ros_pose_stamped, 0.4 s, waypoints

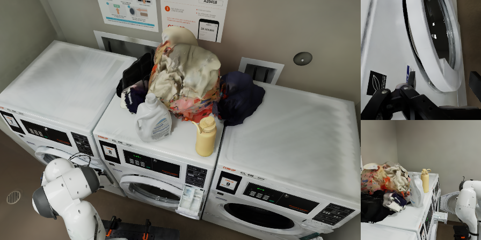R 404 175 -283, 28 -69 -67, -86 13 -49, 72. Camera -42 -334 1077, 57 5 -82, 9 -100 0
pose: {position: {x: 0.4040, y: 0.1755, z: -0.2829}, orientation: {x: 0.524, y: -0.747, z: 0.397, w: 0.094}}
gripper: {position: 0.0720}

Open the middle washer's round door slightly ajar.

pose: {position: {x: 0.4394, y: 0.1281, z: -0.4004}, orientation: {x: 0.649, y: -0.615, z: 0.437, w: 0.095}}
gripper: {position: 0.0716}
